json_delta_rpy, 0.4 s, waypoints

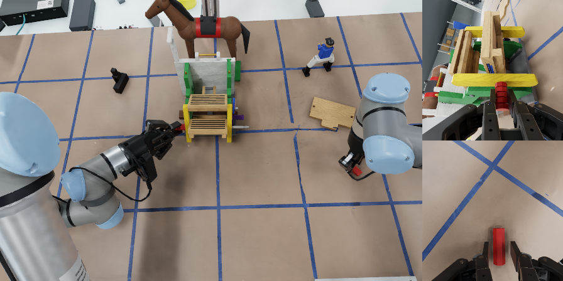R 421 -396 24, -20 -14 -97, -60 80 0, 33. L 529 110 90, 61 -73 -30, -43 2 -90, 20. Camera 175 -20 791, 40 4 -91, -2 -100 -5

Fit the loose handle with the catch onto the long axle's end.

{"right": {"position": {"x": -0.9, "y": -1.8, "z": -5.7}, "rotation": {"roll": 0.1, "pitch": 0.2, "yaw": 0.0}, "grip": 0.39}, "left": {"position": {"x": -0.1, "y": -0.1, "z": 0.0}, "grip": 0.00}}
